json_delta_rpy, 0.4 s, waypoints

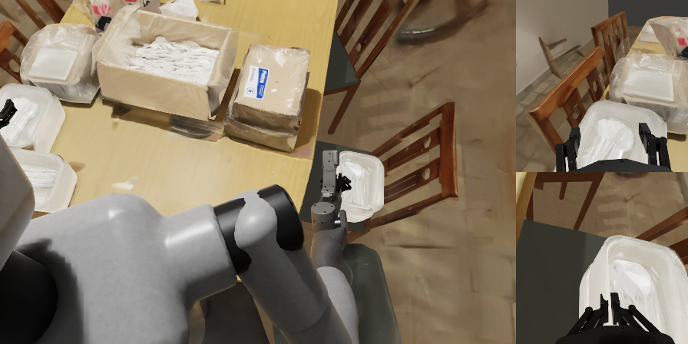R 165 -593 -73, 52 -61 -60, -46 -79 40, 4. L 570 222 154, 95 -15 -28, -15 -99 0, 72. Camera -73 -184 858, 34 -18 -92, -37 -93 5

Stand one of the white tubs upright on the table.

{"right": {"position": {"x": -33.9, "y": 47.7, "z": 146.9}, "rotation": {"roll": -1.4, "pitch": 0.0, "yaw": 23.7}, "grip": 0.00}}
